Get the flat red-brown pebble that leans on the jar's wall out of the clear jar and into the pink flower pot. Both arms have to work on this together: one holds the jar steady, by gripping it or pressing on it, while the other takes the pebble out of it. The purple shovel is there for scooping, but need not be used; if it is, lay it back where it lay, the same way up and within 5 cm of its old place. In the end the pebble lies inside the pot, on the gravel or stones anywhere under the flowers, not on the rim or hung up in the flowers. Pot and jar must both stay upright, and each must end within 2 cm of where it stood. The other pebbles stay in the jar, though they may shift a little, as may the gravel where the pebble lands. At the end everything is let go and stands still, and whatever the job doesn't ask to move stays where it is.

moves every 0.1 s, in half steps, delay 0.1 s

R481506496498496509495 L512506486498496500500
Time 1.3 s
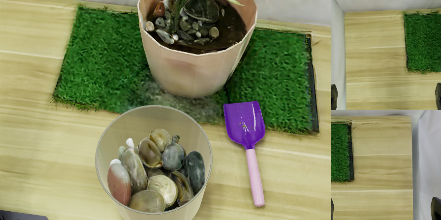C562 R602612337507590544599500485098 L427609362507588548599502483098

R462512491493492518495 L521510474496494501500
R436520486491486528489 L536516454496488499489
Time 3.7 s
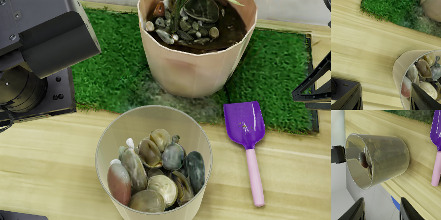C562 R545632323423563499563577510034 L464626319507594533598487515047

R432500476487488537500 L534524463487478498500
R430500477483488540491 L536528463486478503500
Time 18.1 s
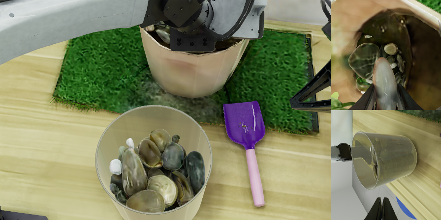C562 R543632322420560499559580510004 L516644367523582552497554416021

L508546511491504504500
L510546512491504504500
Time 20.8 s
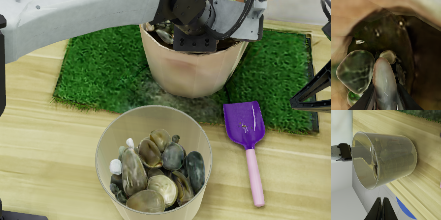C562 R543632322420560499559580510004 L517651371522585549495551414021

hold
hold
L500498500500500500514
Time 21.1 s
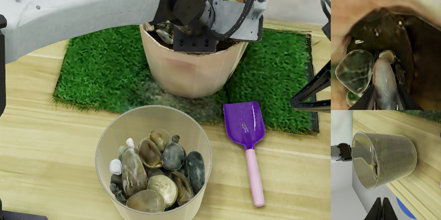C562 R543632322420560499559580510004 L517652371522585549495551414021

L500498500500500500509
hold
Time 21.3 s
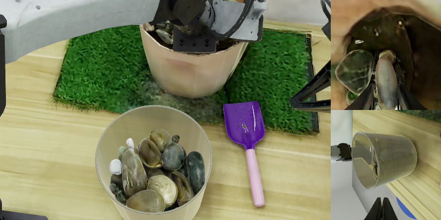C562 R543632322420560499559580510004 L517652371522585549495551414029

hold
hold
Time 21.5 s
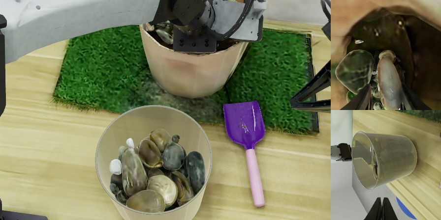C562 R543632322420560499559580510004 L517652371522585549495551414031

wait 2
L499488492
L497478486504500499500
L497460474508500499500
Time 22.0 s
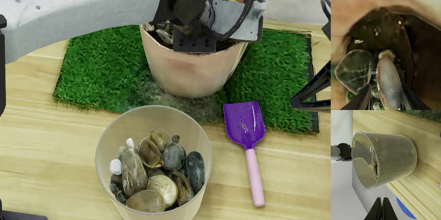C562 R543632322420560499559580510004 L517652370522585548495550414030

L493442465512500498500
L489420451513500495500
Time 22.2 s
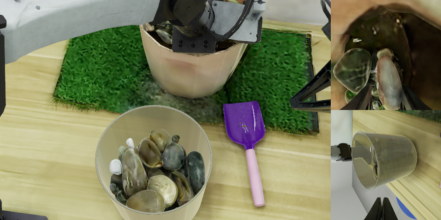C562 R543632322420560499559580510004 L517651369521585548494550414030

L485406444515498493500
L477396435514498489500
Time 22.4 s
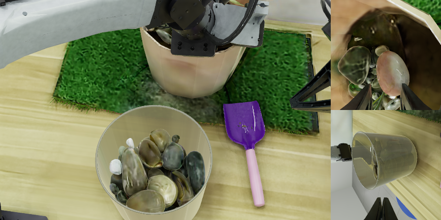C562 R543632322420560499559580510004 L516646366521584550492552415030

L472392428512498488500
L462384428507494484500
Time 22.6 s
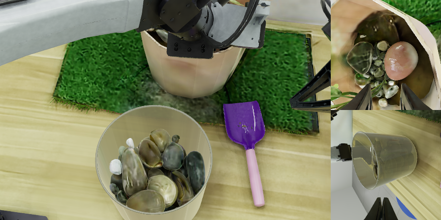C562 R543632322420560499559580510004 L515639360523583552492554417030

L457380433505490483500
L459372443504488479500
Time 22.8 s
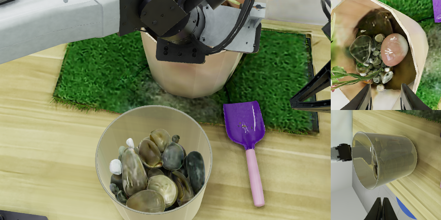C562 R543632322420560499559580510004 L511633354523583551491554416030

L461362446505486473500
L475394464508488476500
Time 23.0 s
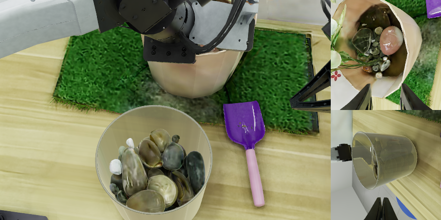C562 R543632322420560499559580510004 L507625349524583551494554416030

L488430482506490480500
L495464495506494487500
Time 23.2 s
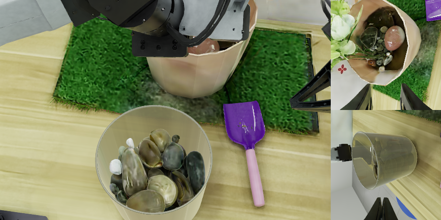C562 R543632322420560499559580510004 L505616346528580553499555417030

L497478496502496491500
L497478496503496493500
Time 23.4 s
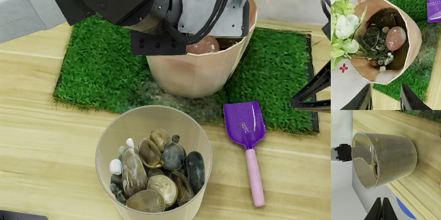C562 R543632322420560499559580510004 L505617346528580553500555417030

L497478496503496493500
L497478496505496493500
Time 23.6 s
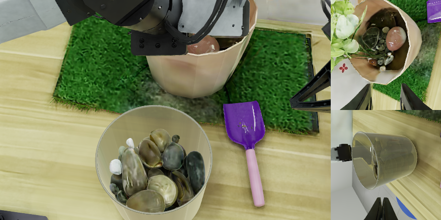C562 R543632322420560499559580510004 L505616346528580553500555417030

L497480496503498493500
L497484496
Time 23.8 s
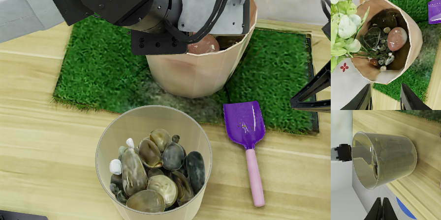C562 R543632322420560499559580510004 L505615346528579554502556417030

L500490498
hold
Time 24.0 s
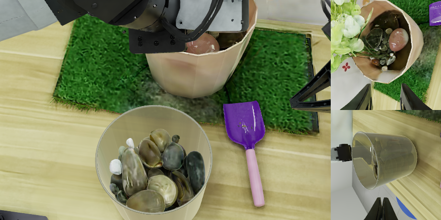C562 R543632322420560499559580510004 L505614346529579554503556417030

hold
hold
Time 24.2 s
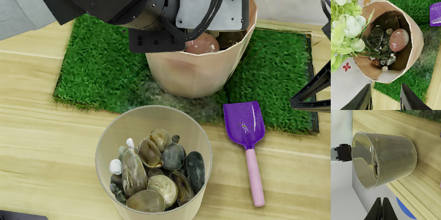C562 R543632322420560499559580510004 L505613346530578555503556417030

hold
hold
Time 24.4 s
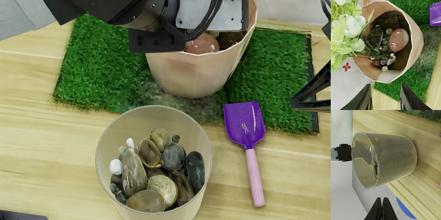C562 R543632322420560499559580510004 L505614346530578555503556417030

hold
hold
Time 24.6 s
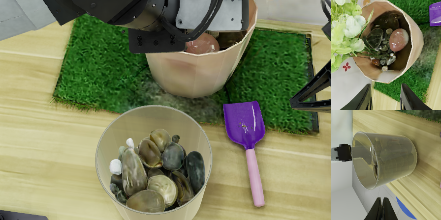C562 R543632322420560499559580510004 L505614346530578555503556417030

hold
hold
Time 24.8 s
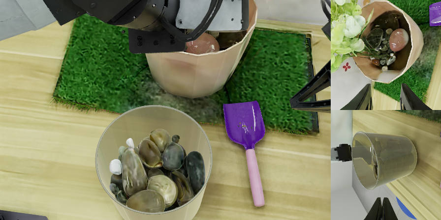C562 R543632322420560499559580510004 L505614346530578555503556417030

hold
hold
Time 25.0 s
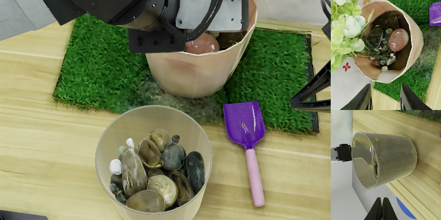C562 R543632322420560499559580510004 L505614346530578555503556417030

hold
hold
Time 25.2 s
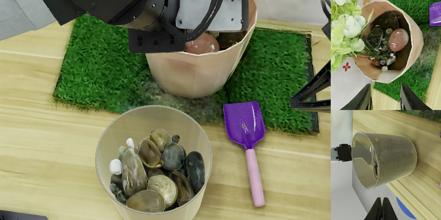C562 R543632322420560499559580510004 L505614346530578555503556417030

done
